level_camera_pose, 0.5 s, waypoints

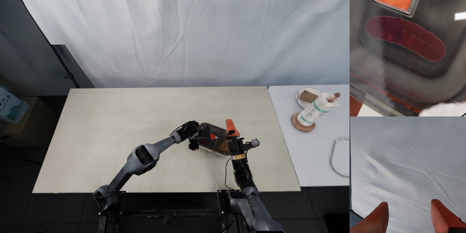R 227 682 367, -19 -33 92, 26 89 37, 47. L 111 981 429, 19 96 22, -4 23 -97, 92. Camera 1020, -1 86 50, 100 1 0
R557671342481467592526589537047 L528745357519596522496523403092

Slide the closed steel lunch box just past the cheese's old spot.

R557669342481466592528588538048 L527744357521595523494525403092
